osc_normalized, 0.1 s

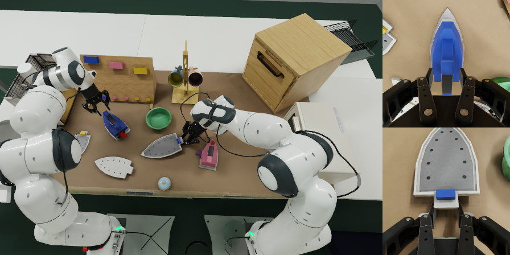R 449 26 20, -25 61 -75, 92 38 0, 36. L 554 443 121, -24 -24 -94, 73 -69 0, 50. Camera -28 -24 1046, 48 1 -88, 3 -100 1

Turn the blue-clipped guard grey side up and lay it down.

[0.000, 0.000, 0.000, 0.000, 0.000, 0.000, 0.87, 0.000, 0.000, 0.000, 0.000, 0.000, 0.000, -0.15]
